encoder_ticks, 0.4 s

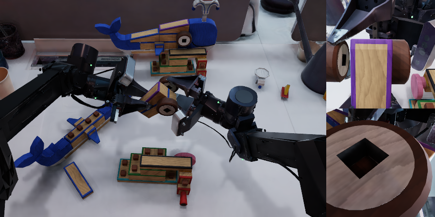R joints 18 123 72 56 -40 -91, 509 -21 190, 52 85 5, -6 -3 100, 51. L joints -12 130 114 -39 69 59, 473 37 181, -2 -96 -28, -100 3 -4, 31. Camera 6 2 707, 64 0 -77, 1 -100 1
2247,3447,2865,2685,1592,1017,51,1913,3531,3343,1599,2836,2723,31

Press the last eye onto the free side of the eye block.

2254,3433,2843,2688,1599,1019,39,1912,3531,3343,1599,2836,2723,19
